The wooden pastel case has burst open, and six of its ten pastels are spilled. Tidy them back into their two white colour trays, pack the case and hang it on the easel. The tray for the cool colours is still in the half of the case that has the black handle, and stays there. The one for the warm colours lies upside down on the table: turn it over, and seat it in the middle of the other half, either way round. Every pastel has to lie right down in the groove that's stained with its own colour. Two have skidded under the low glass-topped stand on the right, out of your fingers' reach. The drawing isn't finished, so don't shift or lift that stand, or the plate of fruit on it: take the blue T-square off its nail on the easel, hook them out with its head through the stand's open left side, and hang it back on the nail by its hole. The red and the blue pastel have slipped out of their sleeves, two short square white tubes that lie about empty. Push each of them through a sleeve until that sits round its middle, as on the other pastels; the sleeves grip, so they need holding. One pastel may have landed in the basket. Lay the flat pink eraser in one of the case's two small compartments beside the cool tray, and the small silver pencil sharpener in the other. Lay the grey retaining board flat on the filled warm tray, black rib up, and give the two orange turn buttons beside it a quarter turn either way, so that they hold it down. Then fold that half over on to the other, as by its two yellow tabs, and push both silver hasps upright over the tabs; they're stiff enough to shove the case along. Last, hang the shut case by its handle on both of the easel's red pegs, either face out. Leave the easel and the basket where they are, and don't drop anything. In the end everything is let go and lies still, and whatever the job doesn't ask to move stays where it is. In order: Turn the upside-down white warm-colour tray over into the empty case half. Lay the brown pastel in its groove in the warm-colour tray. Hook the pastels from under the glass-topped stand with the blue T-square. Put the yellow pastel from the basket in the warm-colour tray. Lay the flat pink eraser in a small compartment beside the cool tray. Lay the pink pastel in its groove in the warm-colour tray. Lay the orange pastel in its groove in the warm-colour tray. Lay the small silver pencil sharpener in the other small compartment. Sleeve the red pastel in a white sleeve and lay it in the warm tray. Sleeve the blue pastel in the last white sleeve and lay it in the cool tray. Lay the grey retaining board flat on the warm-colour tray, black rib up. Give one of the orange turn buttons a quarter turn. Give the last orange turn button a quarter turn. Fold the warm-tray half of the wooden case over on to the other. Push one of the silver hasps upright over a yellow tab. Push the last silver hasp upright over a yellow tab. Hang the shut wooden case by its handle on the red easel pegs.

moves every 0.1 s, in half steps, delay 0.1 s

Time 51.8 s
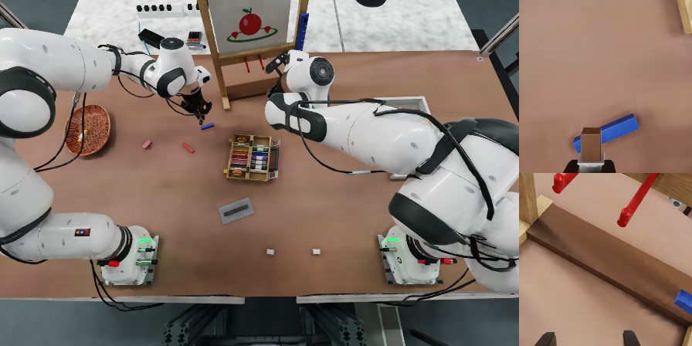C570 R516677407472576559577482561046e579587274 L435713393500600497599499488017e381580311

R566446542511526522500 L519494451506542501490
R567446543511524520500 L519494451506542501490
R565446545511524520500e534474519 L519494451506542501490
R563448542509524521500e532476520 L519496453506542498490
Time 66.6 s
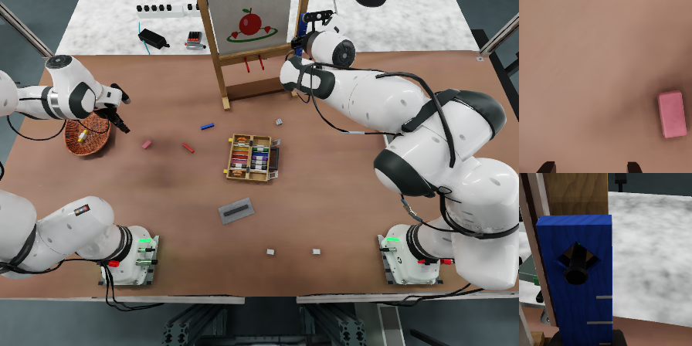C570 R541658449482550585598500521031e581595295 L346709380495600503571505430049e363567289

L432520512494488487500
L424520511494486487500
L438520513494490487500
L435520512495490488500
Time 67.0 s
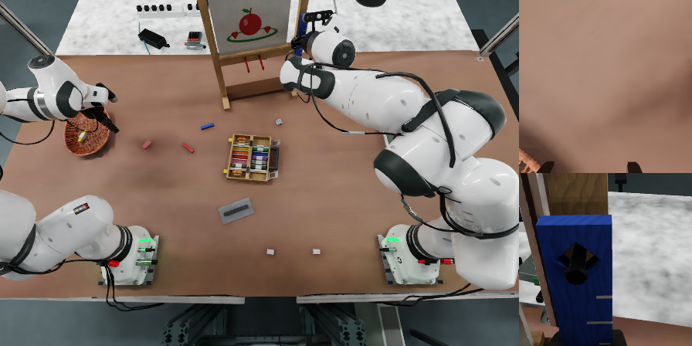C570 R541658449482550585598500521031e581595295 L334709380495600502577505436049e360568289

L432522509495488488500
L423522507495486488500
L437522508495490488500
L432522509495490488500
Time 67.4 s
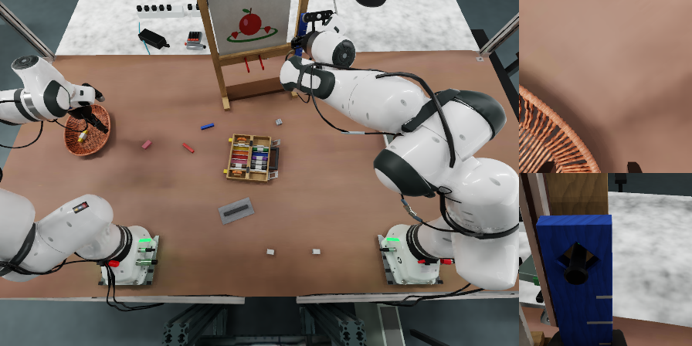C570 R541658449482550585598500521031e581595295 L323709379495600502582506443049e357569290

L430522509495488488500
L420522509495486488500
L438522510495490488500
L435524509497490487500
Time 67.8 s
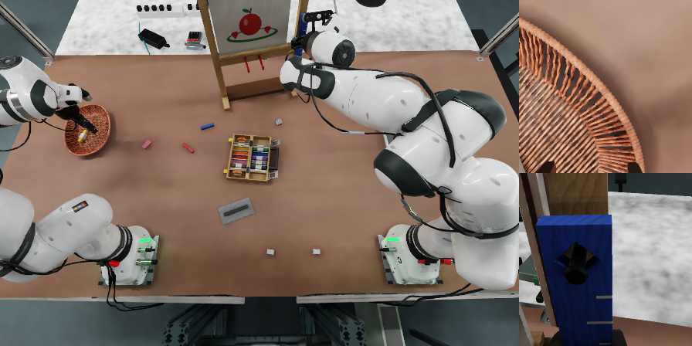C570 R541658449482550585598500521031e581595295 L312709378494600502586506449049e354570291

L432524509497488487500
L435524509497490487500
L430524509497490487500
L434526511497490487500
